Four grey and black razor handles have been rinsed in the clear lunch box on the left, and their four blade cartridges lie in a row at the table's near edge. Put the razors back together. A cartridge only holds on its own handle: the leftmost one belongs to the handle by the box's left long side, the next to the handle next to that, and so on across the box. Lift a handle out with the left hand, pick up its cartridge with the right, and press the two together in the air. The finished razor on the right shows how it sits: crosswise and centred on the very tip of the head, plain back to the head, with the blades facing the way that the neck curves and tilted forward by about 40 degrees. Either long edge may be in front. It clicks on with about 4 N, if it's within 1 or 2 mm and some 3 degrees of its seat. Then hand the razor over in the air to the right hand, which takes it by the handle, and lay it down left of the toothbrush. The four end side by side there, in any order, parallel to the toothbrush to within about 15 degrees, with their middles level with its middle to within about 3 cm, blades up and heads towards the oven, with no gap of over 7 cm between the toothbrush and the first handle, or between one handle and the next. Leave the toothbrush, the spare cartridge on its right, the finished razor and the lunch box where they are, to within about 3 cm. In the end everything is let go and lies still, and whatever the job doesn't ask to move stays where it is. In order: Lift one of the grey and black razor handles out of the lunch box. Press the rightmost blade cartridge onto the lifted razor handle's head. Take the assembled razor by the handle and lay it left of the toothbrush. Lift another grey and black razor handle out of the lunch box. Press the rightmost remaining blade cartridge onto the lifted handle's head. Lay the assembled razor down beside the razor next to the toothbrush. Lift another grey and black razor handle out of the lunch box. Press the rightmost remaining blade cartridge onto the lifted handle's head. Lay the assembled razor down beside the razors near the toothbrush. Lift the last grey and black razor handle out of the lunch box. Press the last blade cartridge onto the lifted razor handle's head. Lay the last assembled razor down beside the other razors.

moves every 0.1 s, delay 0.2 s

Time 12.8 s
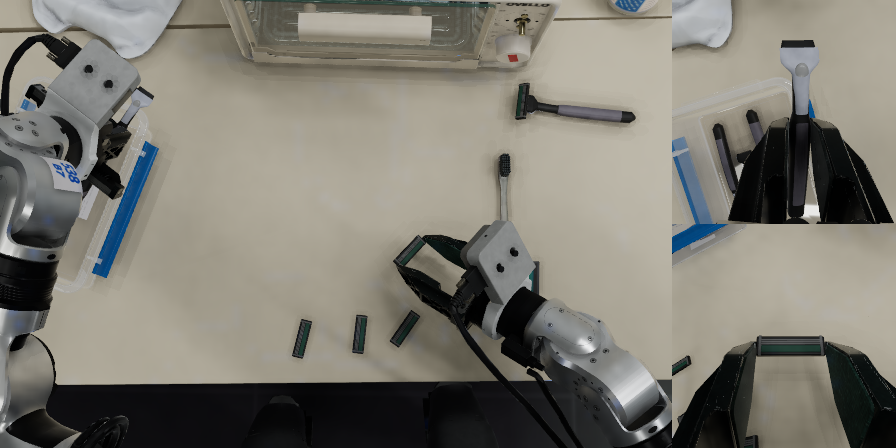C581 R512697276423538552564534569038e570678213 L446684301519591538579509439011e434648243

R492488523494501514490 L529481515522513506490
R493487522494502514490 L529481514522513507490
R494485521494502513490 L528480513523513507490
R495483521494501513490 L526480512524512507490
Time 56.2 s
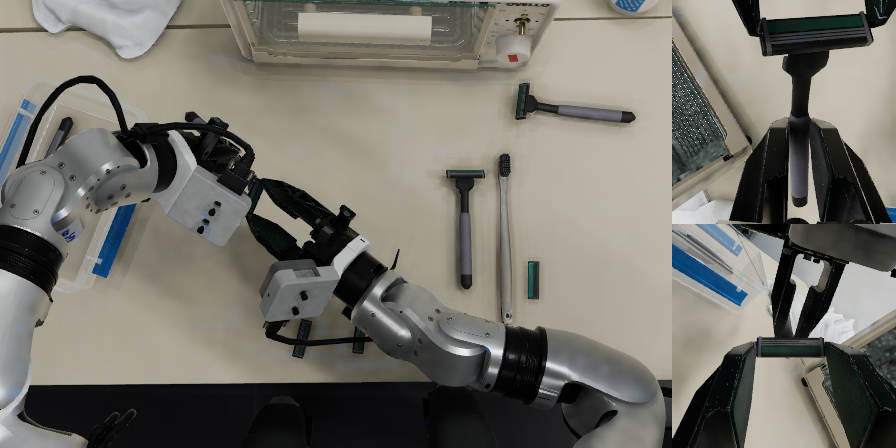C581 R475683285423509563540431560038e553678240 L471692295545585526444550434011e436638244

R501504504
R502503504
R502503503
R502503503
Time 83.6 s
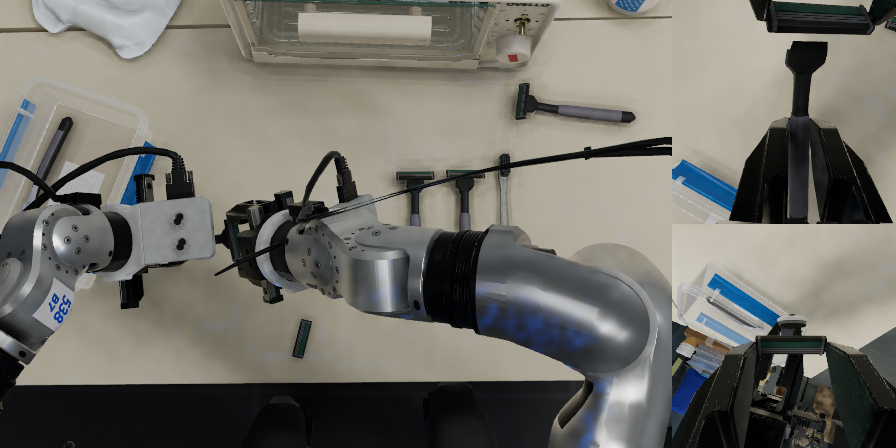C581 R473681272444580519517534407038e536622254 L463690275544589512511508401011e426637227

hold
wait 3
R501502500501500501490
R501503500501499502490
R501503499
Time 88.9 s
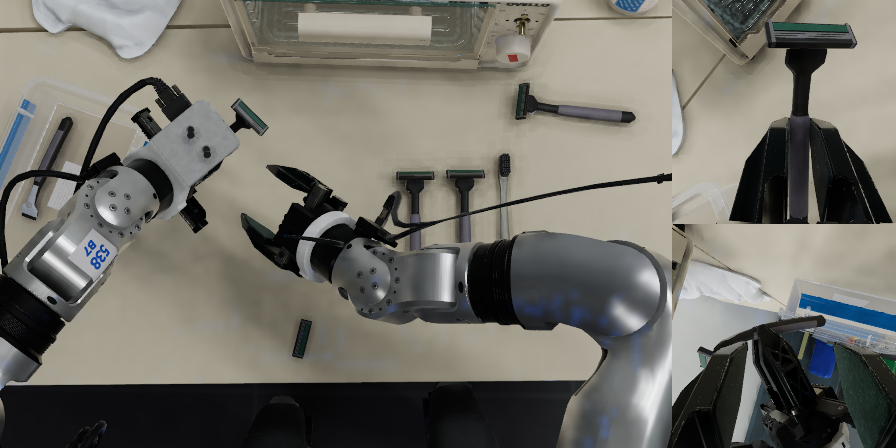C581 R475688285435550557448525418044e545639258 L468688301539573556564523427011e430642237

R496489512499518515500 L506484519507482487491
R496488514499519516500 L505483516507482487491
R496489515499519516500 L503482514506482486491
R495488514500519517500 L503480512505483485491
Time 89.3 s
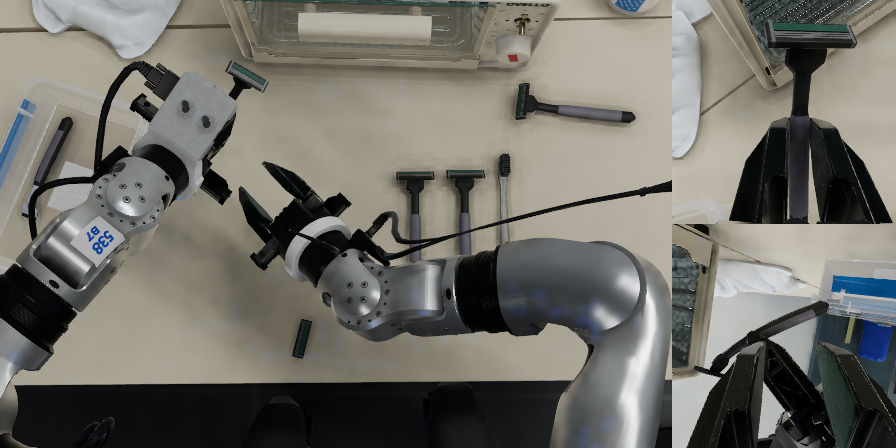C581 R474687288440541568431516430028e543645258 L470684307536564568579518442011e431643239

R496487514501519517500 L503478510505484485491e500510501
R496487512501517516500 L502477508504485485491e500510500
R497486511502514514500 L502477507504487487491
R498488508501512512500 L501478506504490489491
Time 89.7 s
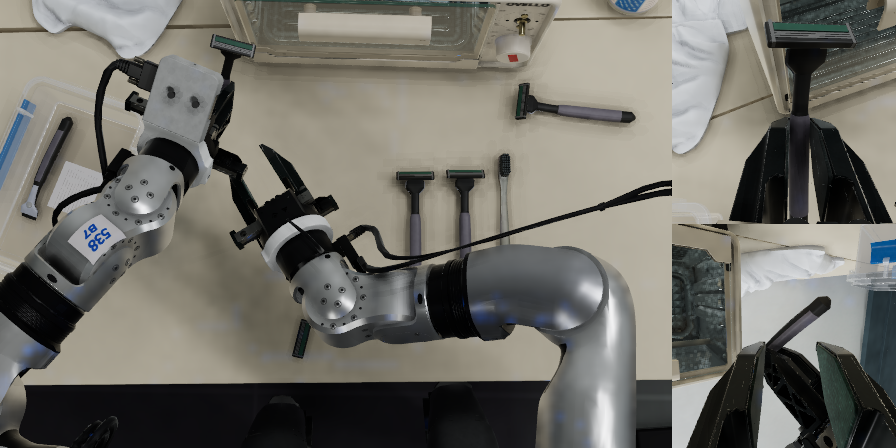C581 R472685294453532582413499450028e538652258 L470679312528554579593505464011e431646239

R498490506501510510500 L502483504504492491491
R497491503501508509500 L501487502503493492491
R498492503501507508500 L501488502502494493491
R498492502501506507500 L501488502502495493491e501509501
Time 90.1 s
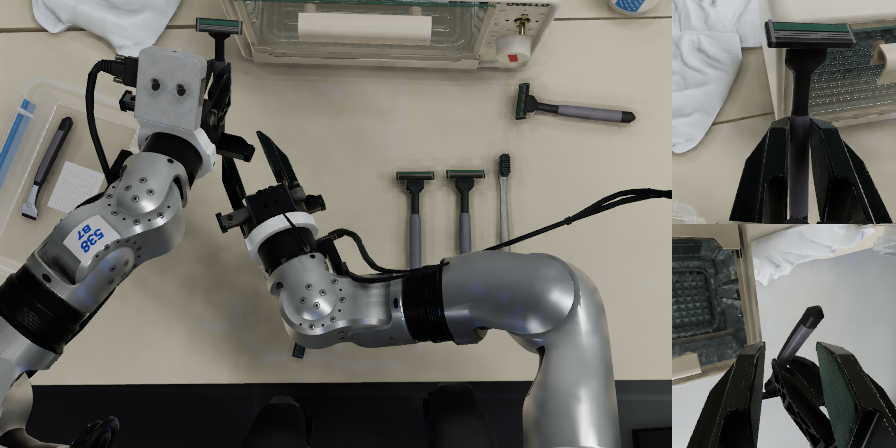C581 R471682297462526589408489464028e534656257 L470673313524548585597494476011e431648239

R498493502500506507500 L501488502502494494491e501511501
R498493501500505506500 L501489502502496495491
R498495500500502504500 L500489502503498498491
R498496499 L500495500
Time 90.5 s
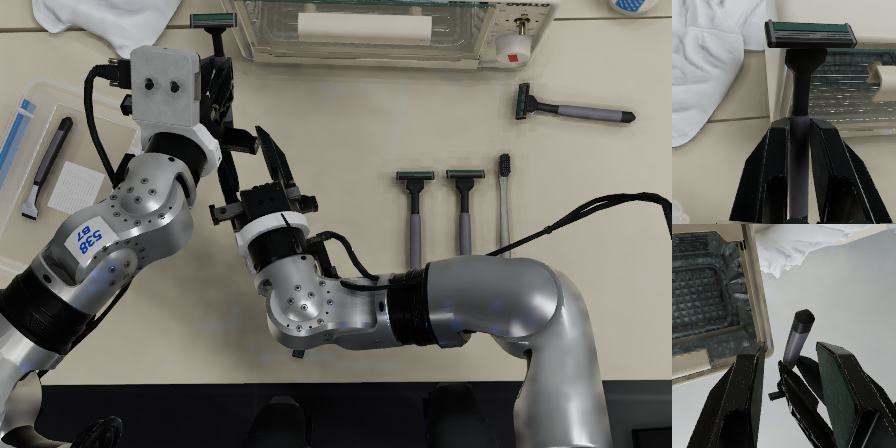C581 R471681298467523592406483470028e532658257 L470671314522546586598487482011e431650240

R497497498 L501497499
R497496498 L501497499
R497496498 L500497500
R498497498
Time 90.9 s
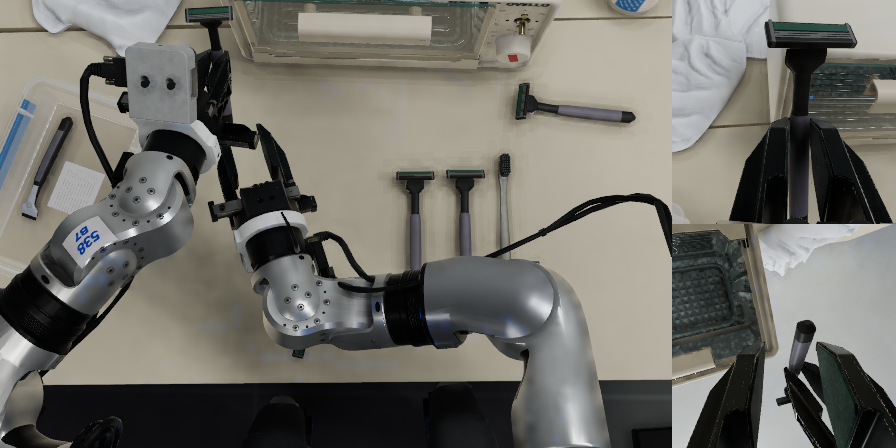C581 R471680299469523592405481473028e531658256 L470669314521544587598486484011e432650240

R498498498
R498499498
hold
hold
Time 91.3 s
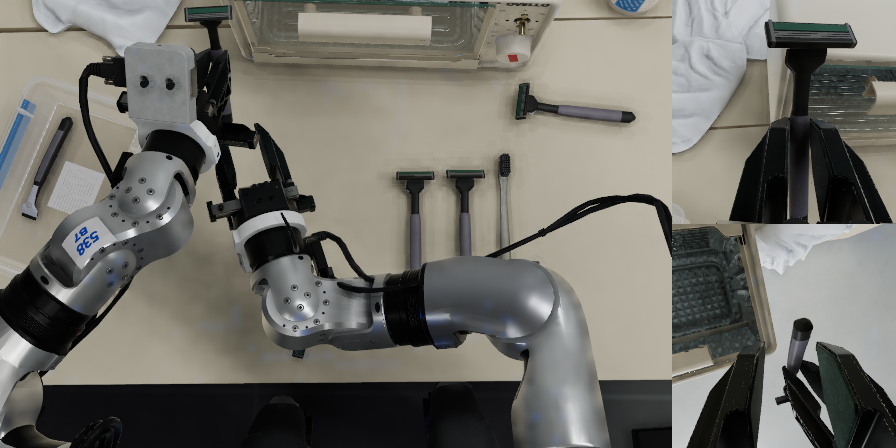C581 R471680299469522592406480473028e531658256 L470668314521544588598486484011e432650240

R495499502500499501500
R492498505499498501500
R493498506
R497501508
R497502508
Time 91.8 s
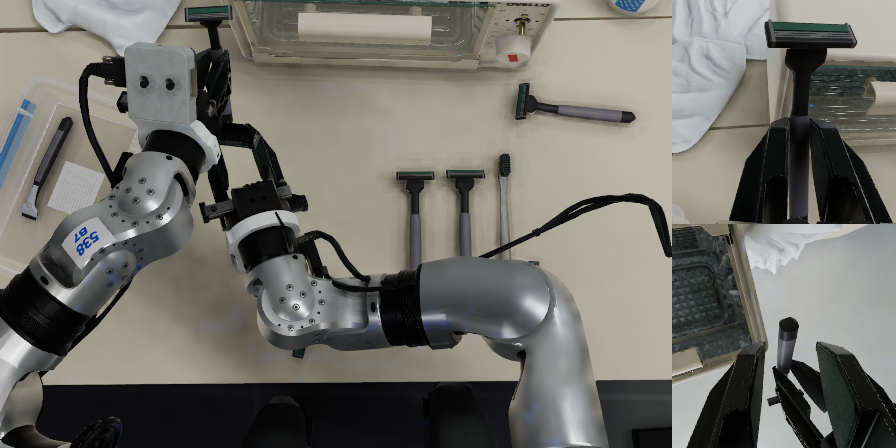C581 R469679299467522592407478471028e530658256 L470668314521544588598486484011e431650240

R498502510
R499502508
R499502508
R498502508
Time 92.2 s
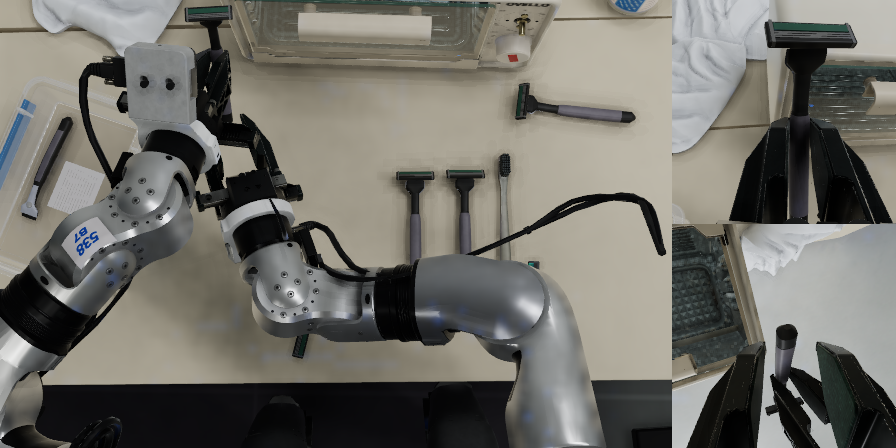C581 R468679301466522592407478471028e529658256 L470668314521544588598486484011e431650240

R499502507
R501501505
R501500502500500500472
R501500501500500500472
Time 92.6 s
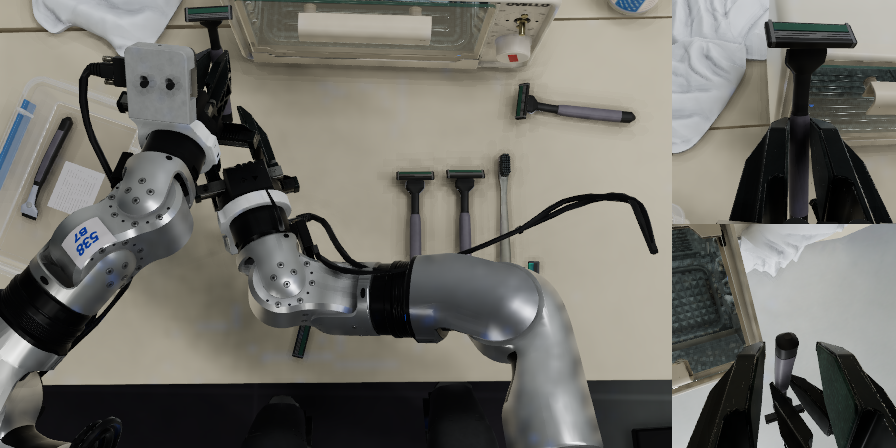C581 R467680303466522591407478471028e528659256 L470668314521544588598486484011e431650240

R501500502500500500486
R500500501500500500489
R500500501500500500489
R500500501500500500489
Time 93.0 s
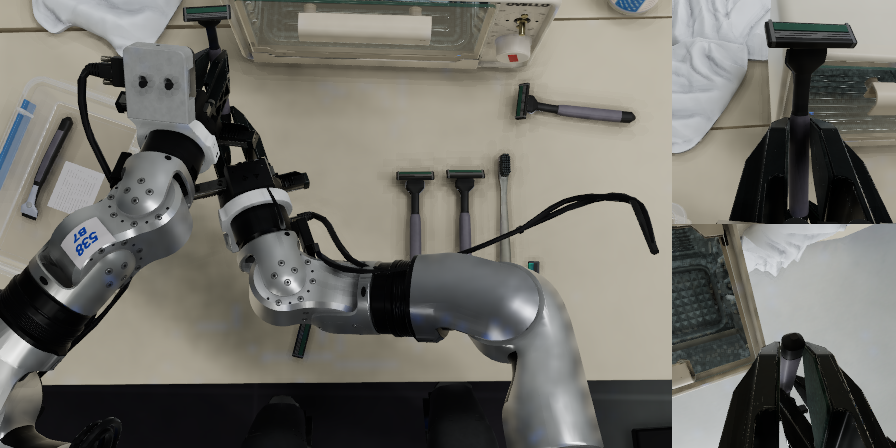C581 R467680303467522592407478471012e528659256 L470668314520543588598486484011e431650240

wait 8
L501501500500500500517
L501501500500500500517
L501500500500500500513
L496500501
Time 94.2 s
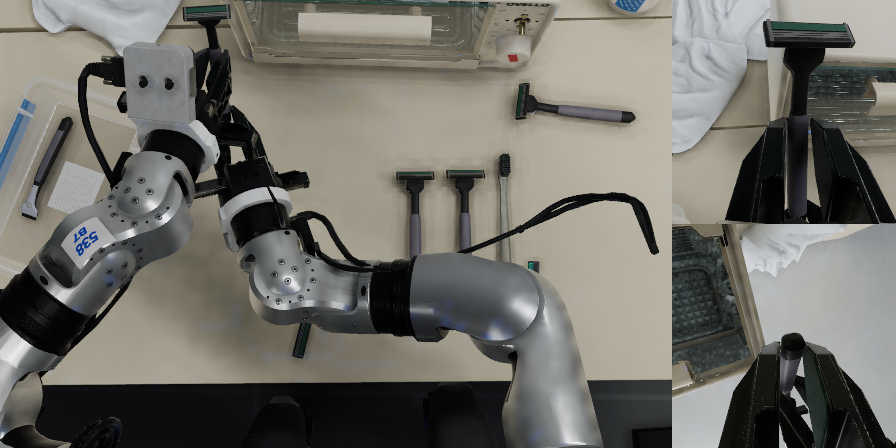C581 R467680303467522592407478471012e528659256 L470668314522543587597485483018e431650240

L496500501
L496501500
L497501500
R505500505503503500490 L507497497502503500500
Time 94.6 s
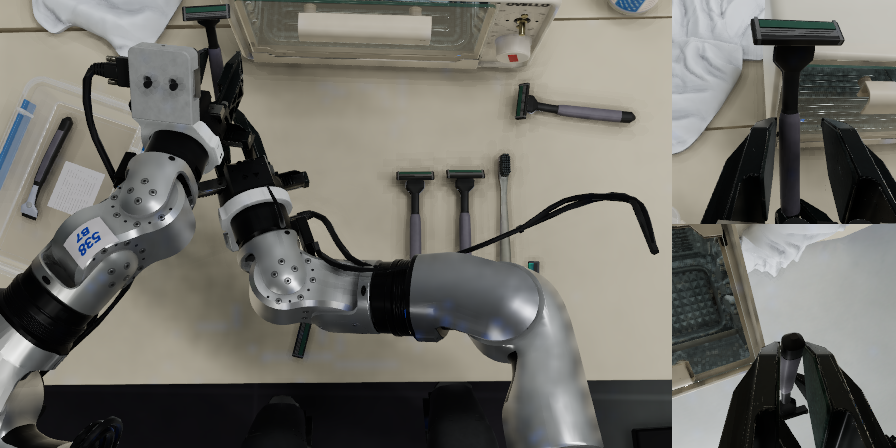C581 R467680303466522591407478471012e528659256 L471668314522543587597485483026e432650240

R510500509506505501490 L517495494504506501500
R517501508505507502490 L506495494506509506500
R521505504503507502490 L490496496507509510500
R514509493495502501490 L474507498500508513500
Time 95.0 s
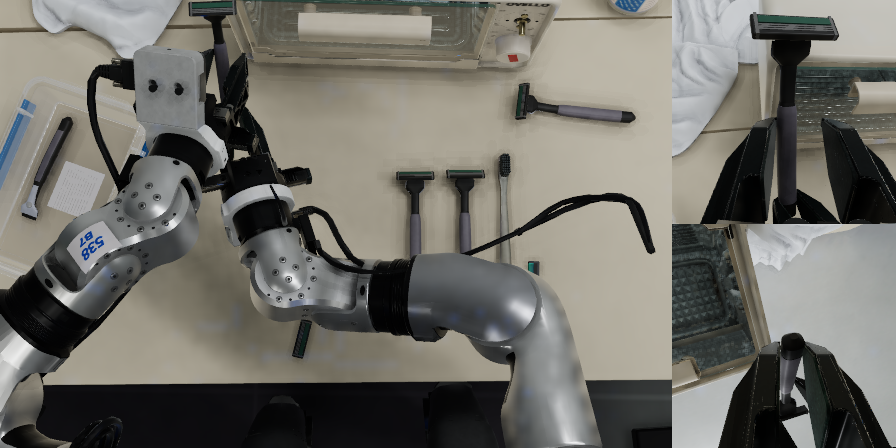C581 R469680305470519593406479474012e528659256 L473667313524541588597487479026e431650239

R506513484488498499490 L468518500492507514500e494498491
R500514482486496499490 L470520501490504512500e497500496
R499515481485496499490 L466517500489502510493
R501515481484497499490 L464516497488501510493
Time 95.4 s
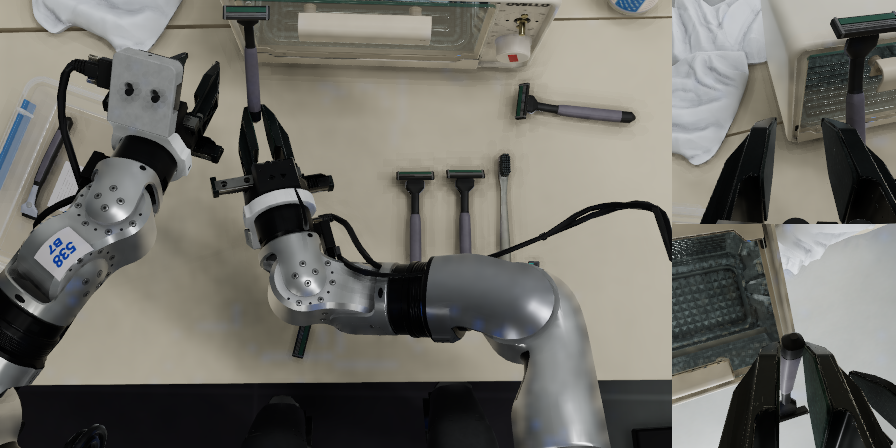C581 R474683303473524593405477478012e532660256 L465669312527545585596499470026e429648236

R502516482484498499490 L463517496488500510495
R504516479483498500490 L463520493486499510500
R507516477482498500490 L462522491485499509500
R508515478483498500490 L465520491486499508500
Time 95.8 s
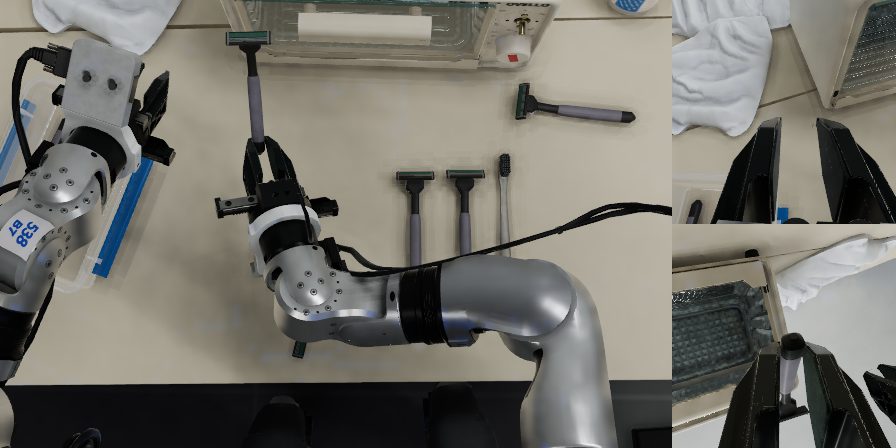C581 R474687297470541586405475479012e535659256 L454673312523558578595505468020e428646235

R512516477481499500490 L463521490485498509500
R519517476478500500490 L462522490483498510500
R515512481484500500490 L471517492487498507500
R515511478483500500490 L469518490485497507500
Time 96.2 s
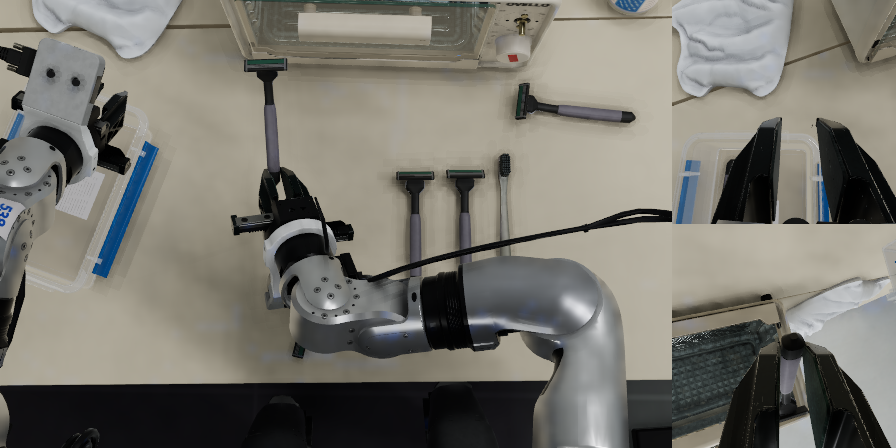C581 R478692291470555578405473482012e538659256 L444678309518570569594507467020e428644235

R520512475481500500490 L466519487483497508500
R518510479484500500490 L470515489487497508500
R516508475484500501490 L469515485485496508500
R519508470482500500490 L468514481483497508500
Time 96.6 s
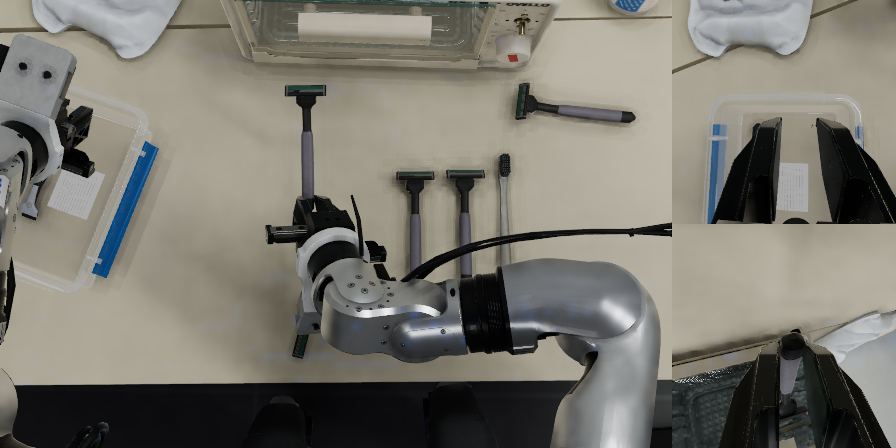C581 R487696285473572564404472492012e546657256 L433684306511583555594509467020e431642238

R519507474484501500490 L470511484485497508500
R518506470484500500490 L469512480484497508500
R518506469485500500490 L472511479484497508500
R519507469485500500490 L471509480485497509500
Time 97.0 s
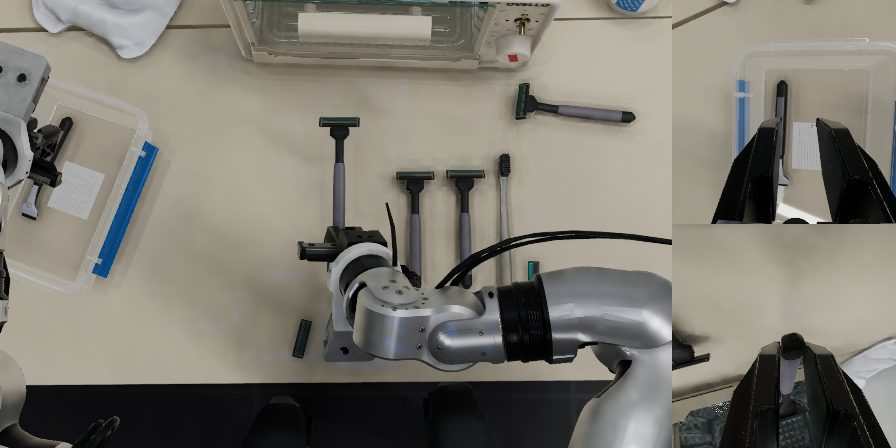C581 R493698277474582551404471498012e553656254 L425687302504591541594510468020e433641241

R510504478490499500490 L480507486490498506500
R504510488495499500490 L487504492495499504500
R500515494 L493502496498499503500
R500519496 L495501497498499502500
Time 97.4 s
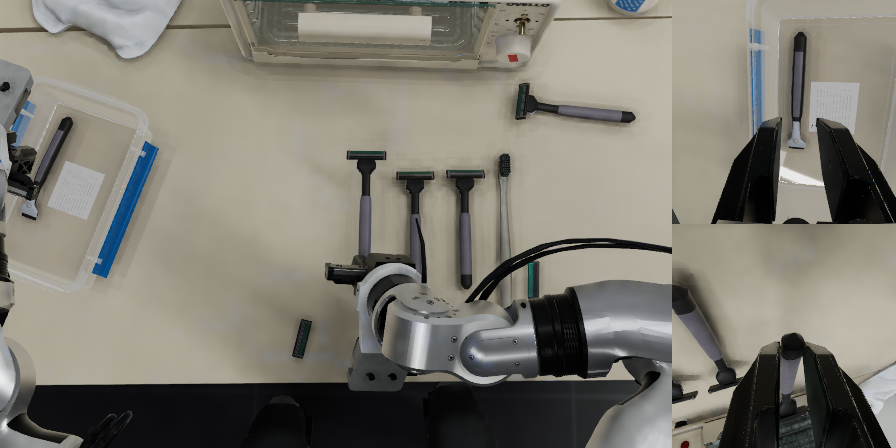C581 R499699270476588540404472503012e558656251 L419689297499596529594511468020e435641243

R501516498 L495501496498499502500
R501514498 L494501496498499502500
R501510498 L497501498
R500510497 L498501499
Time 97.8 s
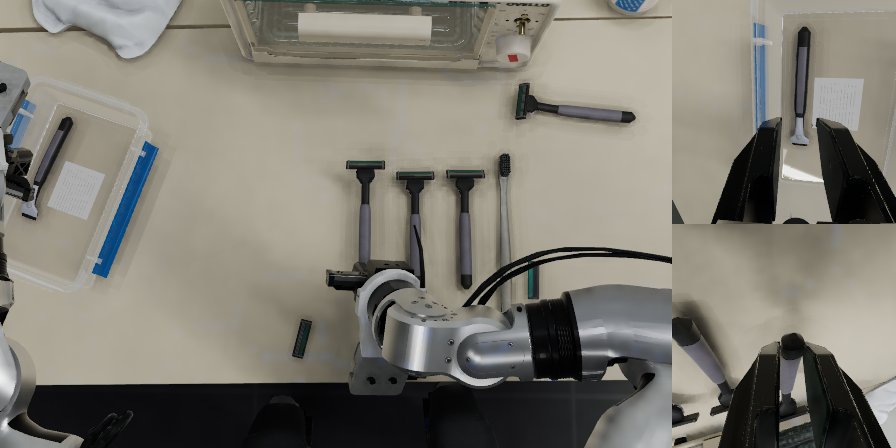C581 R499704269475589539404472502012e558658251 L418689296498596528594511468020e435641243

R500510497
R500511497
R501508498
R501506497
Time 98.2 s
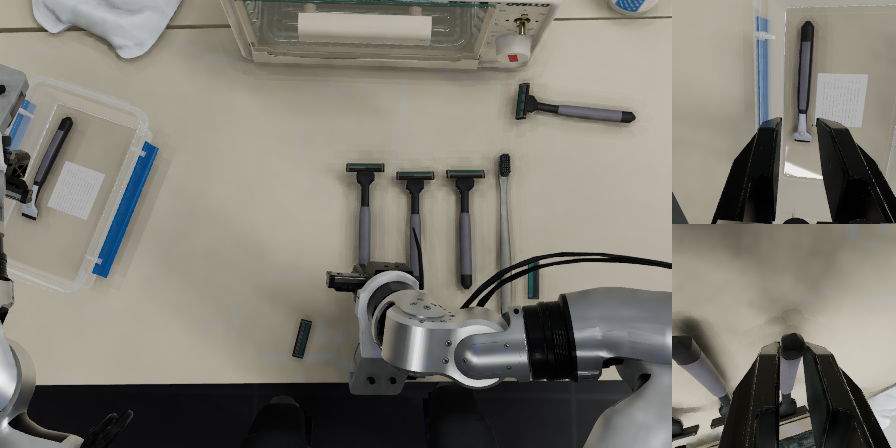C581 R499707269476589539404472502012e558660250 L417690296497596527594512468020e435641243

R501505497
R501505497
R501504497
R500503497
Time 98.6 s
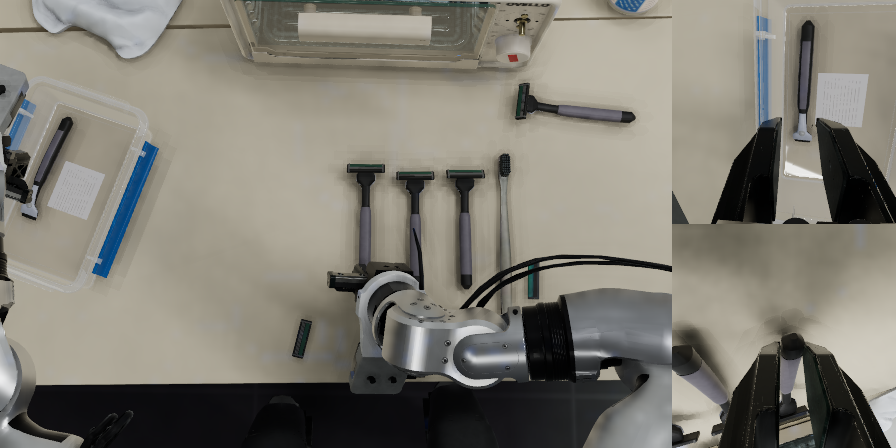C581 R499708269476589539404472502012e558660250 L417690296497596527594512468020e435641243

R500503496
R500503496
R500502497
R500501498
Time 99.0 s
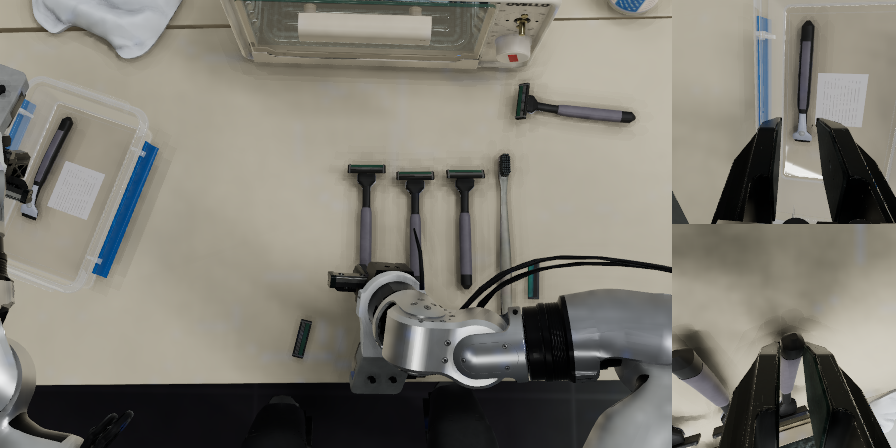C581 R499709269476589539404472503012e558661250 L417690296497596527594512468020e435641243

R500501498
hold
hold
hold
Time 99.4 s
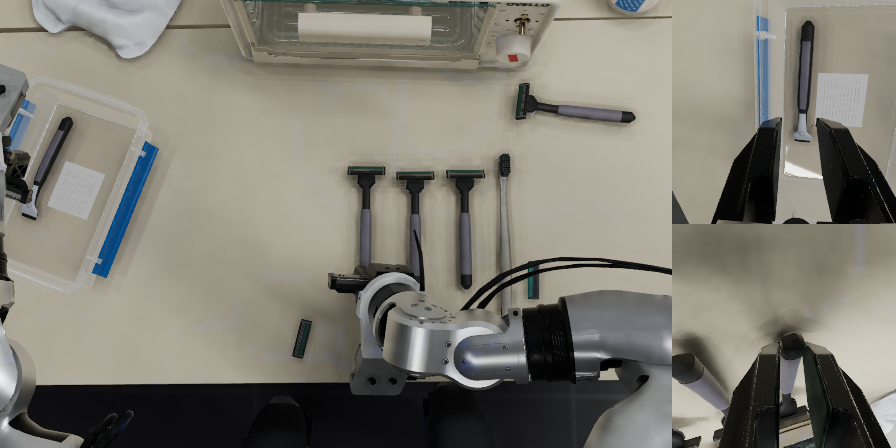C581 R499709268475589539404472503012e558661250 L417690296497596527594512468020e435641243

hold
hold
R500500500499500500515
R500500500499500500515
R500500500499500500512
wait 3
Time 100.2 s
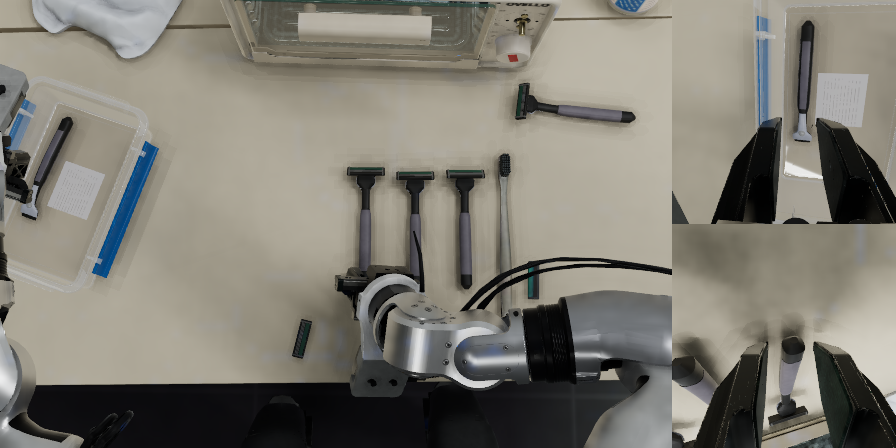C581 R499709268475589538404472502025e558661250 L417690296497596527594512468020e435641243

hold
R503490497500499500500
R505481492499498500500
R495473496499490497500
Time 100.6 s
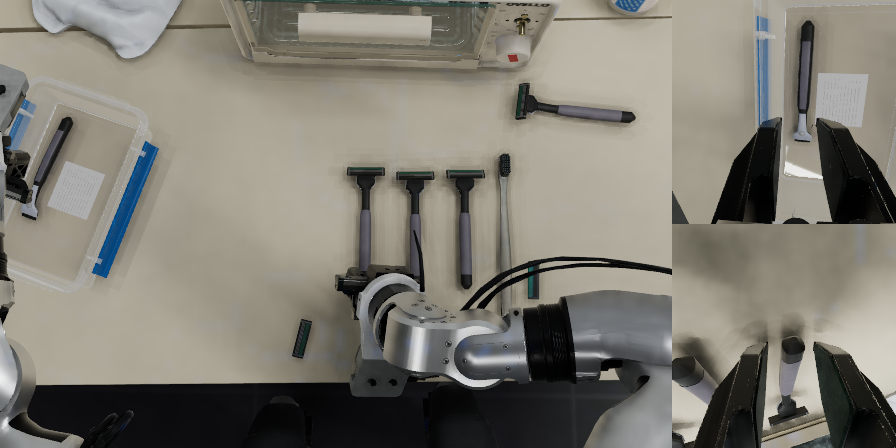C581 R499709268475589538404472503025e558660250 L417690296497596527594512468020e435641243

R484472502500482495500
R480484504499478493522
R481497500498478492522
R481502497497478492512
